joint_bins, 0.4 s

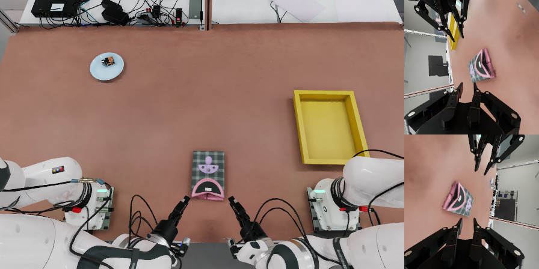R joints -20 -12 143 -145 -66 119 58, -41 -84 151, 77 38 -51, 45 24 86, 32. L joints 19 -9 -142 -149 70 121 -61, -39 96 152, 75 -43 -51, -44 26 -86, 32. Camera -101 26 1038, 36 1 -93, 0 -100 -1

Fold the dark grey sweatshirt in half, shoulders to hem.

128 128 128 128 128 128 128 90 129 128 127 128 128 128 128 89
